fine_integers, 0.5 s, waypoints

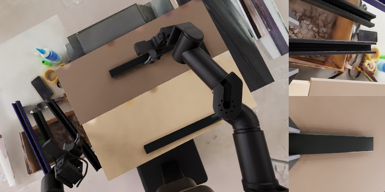R 609 -87 42, -4 50 -86, 100 8 0, 37. L 356 384 36, 48 15 -87, 31 -95 0, 73. Camera 396 -24 919, 5 1 -100, -35 -94 -3
60943,-8707,4173,-18407,-19939,-4998,3685,35643,38383,3569,-29222,-4613,-7840,7318

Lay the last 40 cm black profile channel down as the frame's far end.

61011,-8763,4190,-18440,-19914,-5019,6246,35638,38382,3567,-29223,-4606,-7837,7358
